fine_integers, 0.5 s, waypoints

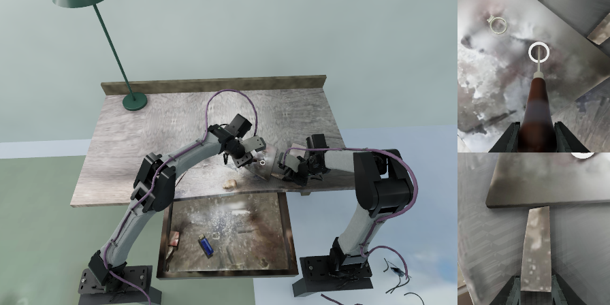R 336 -249 19, 22 49 -84, 91 -41 0, 20. L 393 -100 68, 17 -47 -87, -95 -32 -1, 21. Camera -135 1 884, 57 -3 -82, -5 -100 0
33602,-24859,1940,-23075,-15020,-6781,1994,39326,-9996,6841,22546,-16297,6114,2138

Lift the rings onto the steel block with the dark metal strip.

34201,-24889,1340,-23128,-15030,-6909,0,37656,-11313,6241,22269,-16623,5922,0
